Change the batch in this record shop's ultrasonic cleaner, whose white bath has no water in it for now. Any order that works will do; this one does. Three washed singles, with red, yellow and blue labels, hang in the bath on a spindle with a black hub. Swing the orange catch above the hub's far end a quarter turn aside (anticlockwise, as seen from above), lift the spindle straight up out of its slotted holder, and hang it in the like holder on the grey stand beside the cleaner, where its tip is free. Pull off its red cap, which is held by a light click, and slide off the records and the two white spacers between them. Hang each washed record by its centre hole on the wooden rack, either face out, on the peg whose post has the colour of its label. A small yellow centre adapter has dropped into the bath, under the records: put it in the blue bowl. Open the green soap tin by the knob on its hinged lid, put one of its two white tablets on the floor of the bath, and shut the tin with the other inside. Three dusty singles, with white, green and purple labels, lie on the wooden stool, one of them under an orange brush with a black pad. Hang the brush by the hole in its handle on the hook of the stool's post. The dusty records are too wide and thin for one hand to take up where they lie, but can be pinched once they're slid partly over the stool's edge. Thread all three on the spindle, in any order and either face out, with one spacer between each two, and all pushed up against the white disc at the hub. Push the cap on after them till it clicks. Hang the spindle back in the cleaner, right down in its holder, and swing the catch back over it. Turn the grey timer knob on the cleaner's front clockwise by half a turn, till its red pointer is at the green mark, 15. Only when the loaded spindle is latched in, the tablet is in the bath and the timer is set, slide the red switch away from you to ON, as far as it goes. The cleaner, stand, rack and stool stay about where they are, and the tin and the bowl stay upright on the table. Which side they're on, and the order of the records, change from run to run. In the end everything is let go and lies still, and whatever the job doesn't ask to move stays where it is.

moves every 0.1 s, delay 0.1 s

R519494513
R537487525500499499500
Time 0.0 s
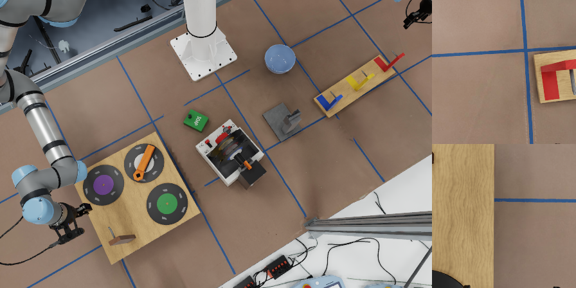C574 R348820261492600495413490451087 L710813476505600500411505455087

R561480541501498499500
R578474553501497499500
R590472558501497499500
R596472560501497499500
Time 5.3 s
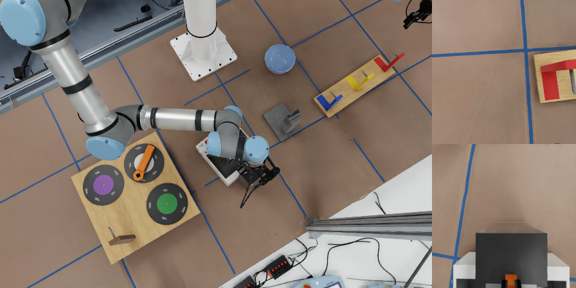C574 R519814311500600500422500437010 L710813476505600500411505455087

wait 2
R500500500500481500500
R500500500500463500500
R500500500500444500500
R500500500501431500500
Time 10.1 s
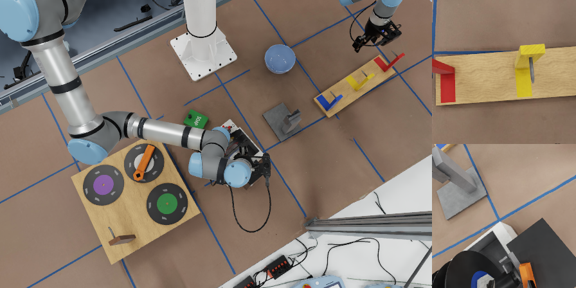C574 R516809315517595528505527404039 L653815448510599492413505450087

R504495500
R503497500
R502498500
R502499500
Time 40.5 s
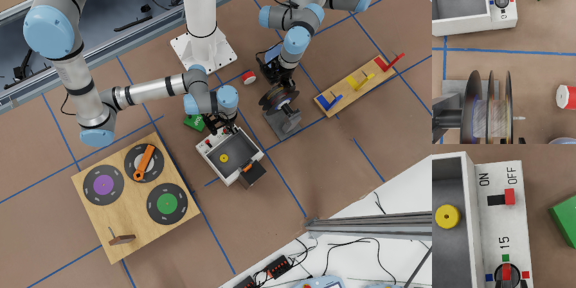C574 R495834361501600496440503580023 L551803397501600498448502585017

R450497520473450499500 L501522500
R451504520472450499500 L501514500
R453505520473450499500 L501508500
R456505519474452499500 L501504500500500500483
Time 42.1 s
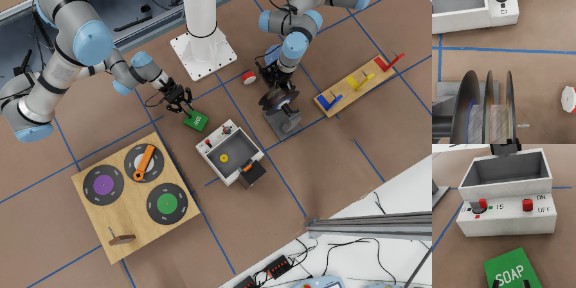C574 R454838380557570458433512427029 L551809397501600498448502585003

R465503514483471499500
R475502509489480499505
R484501505493488499505
R491501503496494500505
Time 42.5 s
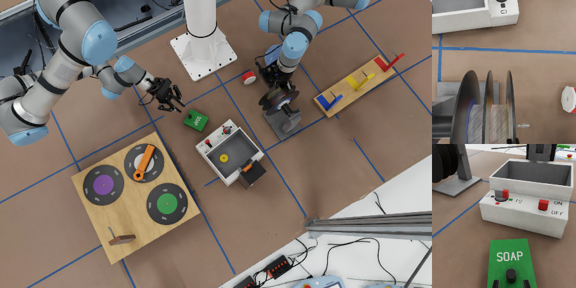C574 R446839383567565464451502413029 L551809397501600498448502585003

R495500501498497500505
R498500500
hold
hold
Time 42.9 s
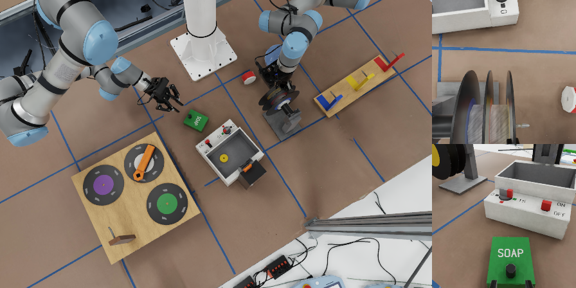C574 R445839384568564464454500411034 L551809397501600498448502585003

hold
hold
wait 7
R514514493 L495499510
R528528486 L489498519
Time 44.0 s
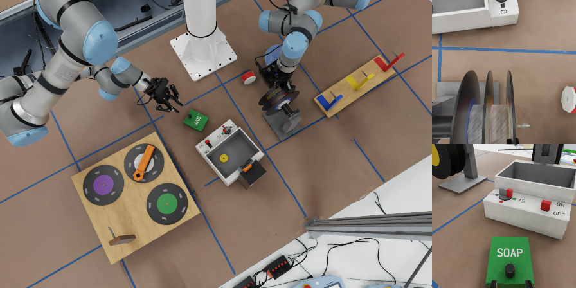C574 R445839383568564464453500411034 L551809397501600498448502585003

R535535482 L483498527
R537537481 L480499533
R529527485 L484495535
R519518490 L490492536
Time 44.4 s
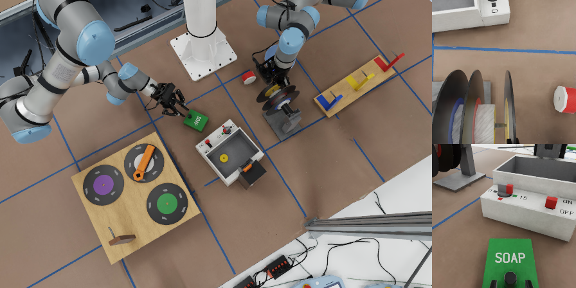C574 R453847379568564464453500412034 L548809403501600498448502585003

R511510495501500500466 L513480540501500500496
R506505498501500500466 L535470545502499499496
R502502499500500500466 L565470549502499498496
R500500500 L589473551503498497496
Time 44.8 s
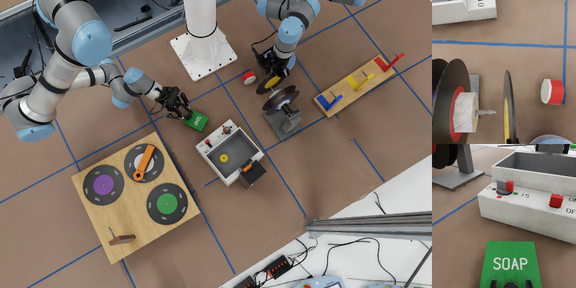C574 R456850378568564465453500411022 L552804413502600499447502585003

R500499500500500500477 L603484547503498497496
R499499500500500500483 L611494542503498497496
R499499500500500500483 L613500534502499497496
R499499500500500500483 L613504527502499497496
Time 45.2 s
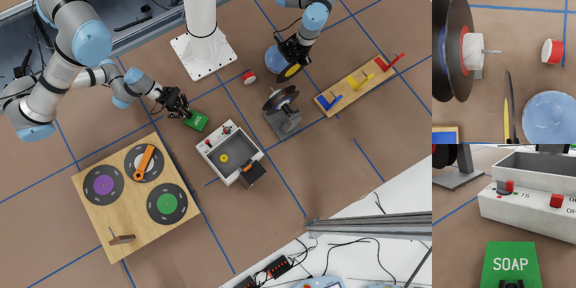C574 R456850378568564465453500411016 L577801424505600502446501584003

L613505523502499498496
L613505520502499498496
L614506520502498498496
L614506520502498497496
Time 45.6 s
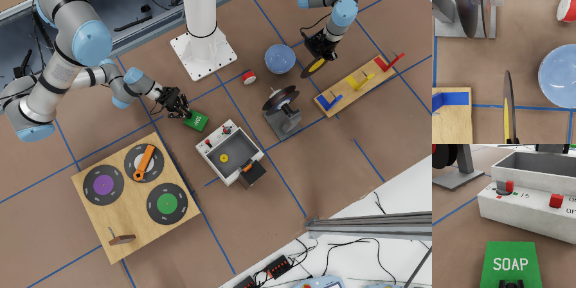C574 R455850378568564465453500412016 L604803429507600504446500584003

L614507520502498497496
L613508519502499497496
L607514512502499498496
L601519505
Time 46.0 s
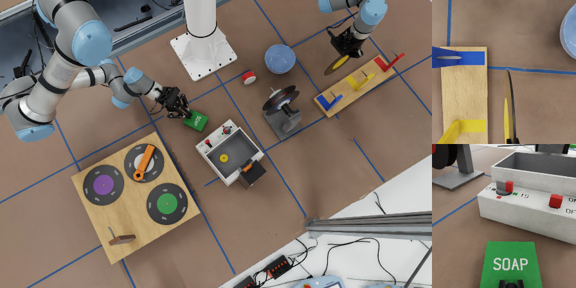C574 R455849378568564464453500412016 L631805434509599506444500583003

L576526493
L554530483
L531524482
L514517483
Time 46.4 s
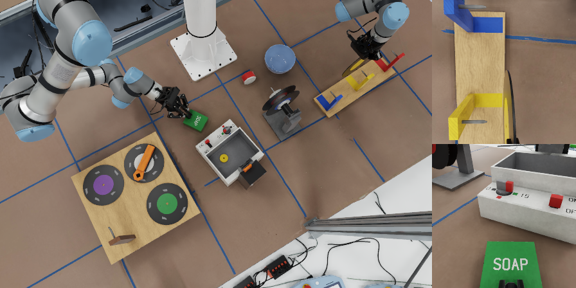C574 R455849378568564464453500412016 L649812432510599507444500583003

L505509488
L501504493
L499502496
L499501497
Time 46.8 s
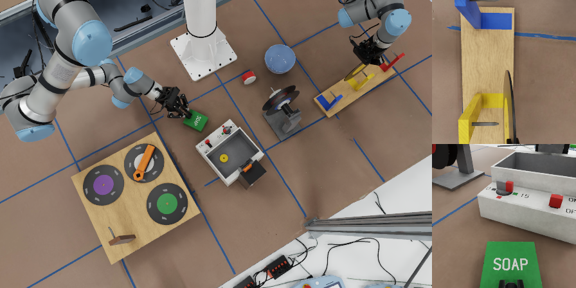C574 R455849378568564464453500412016 L651814430510599507444500583003

L499500498
L499499498
L499499498
hold
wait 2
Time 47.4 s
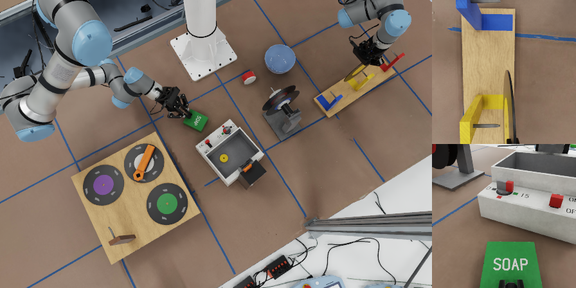C574 R455849378568564465453500411016 L650814429510599506444500583003

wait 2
R502492499505500509490 L503501495501500500496
R503485498509500518490 L506501488502500501496
R505477497514500527490 L508501487
R506471495518500534490 L509500487
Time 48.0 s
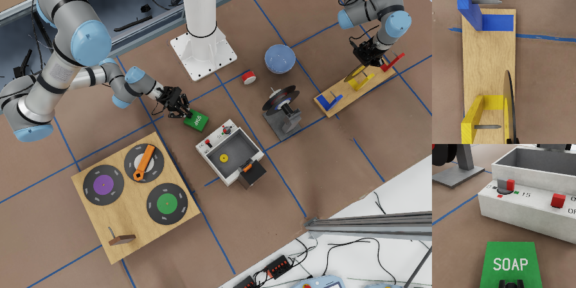C574 R457848378562571468454500411016 L651814428509599508444499583003

R507469494520501537490 L507499490
R508469493520501538490 L505499493
R510469492521501538490 L503499496
R512470491520501538490 L502499497
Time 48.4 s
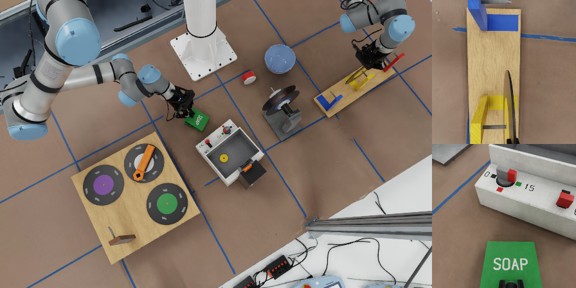C574 R459842376537591481454500411016 L653814425509599508444498583003

R515472490521501539490 L501500498
R518474489521501539490
R521477489522501540490
R523480488522501540490
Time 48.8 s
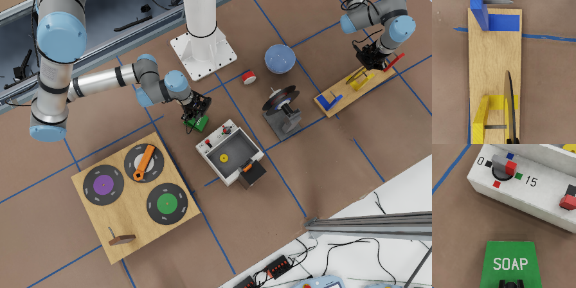C574 R463837374504600497454499411016 L653814425509599508444498583003

R524484488521501539490
R525487488521501538490
R522490490518501532490
R518493492515501526490
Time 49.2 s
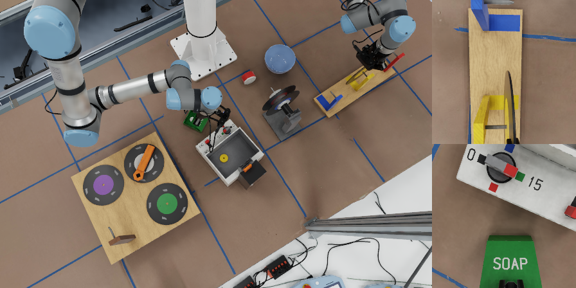C574 R468834371472595513454499411016 L653814425509599508444498583003

R513495495510501518490
R508497497506501511490
R505498499503501506518
R503499499501501502518
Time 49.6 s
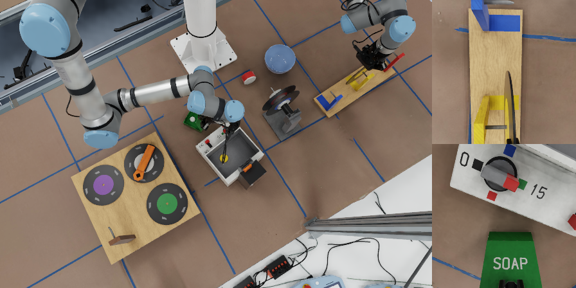C574 R471833370459589521454500411016 L653814425509599508444498583003

R501499500500501501518
R501499500500500500518
R500500500500500500514
hold
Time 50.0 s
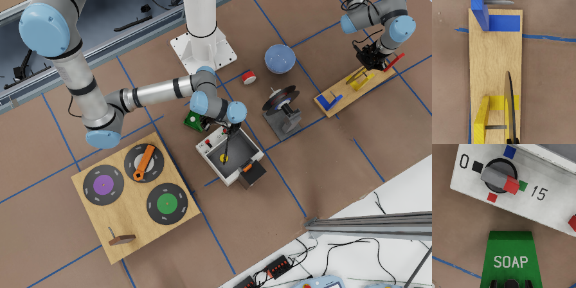C574 R472833370458588522453500412034 L653814425509599508444498583003

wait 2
R503485498496500491500 L507500490
R506470496491500483500 L514500480
R489468504485500472500 L514500480
R471471513481500464500 L513500482
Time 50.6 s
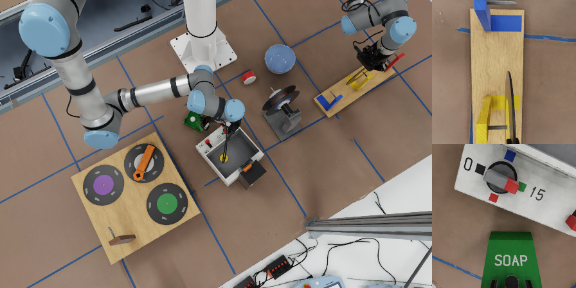C574 R472829369466592518453500411033 L654814422509599508444498583003

R451497525480500460500 L509500489500500499514
R437520535480500459500 L505500493500500499514
R447531532484500466500 L503500496500500499514
R460535525488501472500 L503500498500500500514
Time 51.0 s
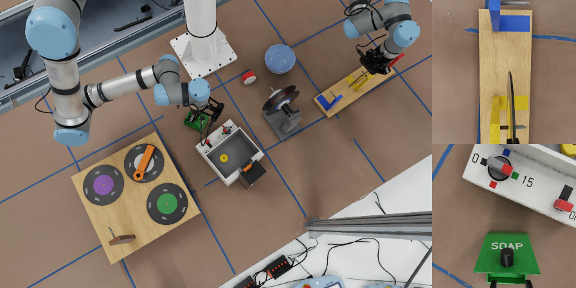C574 R460831374497600500454499411033 L656814420509599508444498583013

R477525517492501482500 L502500499
R488517510496501489500
R494509506498500494500
R497504503499500497500
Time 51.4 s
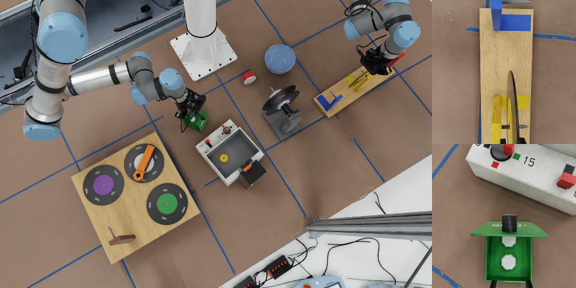C574 R454837378511599494454500411033 L657814420509599508444498583017

R499502502
hold
hold
hold
